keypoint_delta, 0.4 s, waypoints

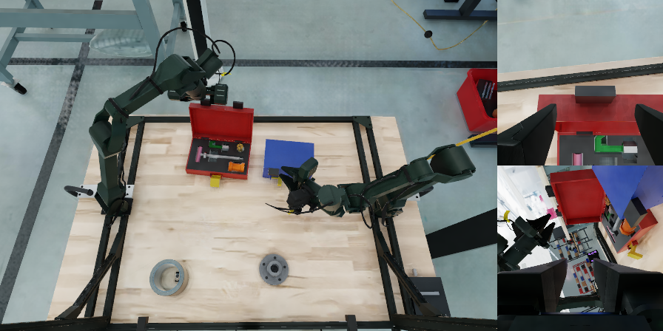R 118 829 372, -73 19 66, -9 92 -37, 28. L -149 792 630, 5 91 42, 99 0 -11, 57. Camera 1007, 1 90 43, 100 -1 0

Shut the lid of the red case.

R500500500500496502500504498 L503531513503499499494499501
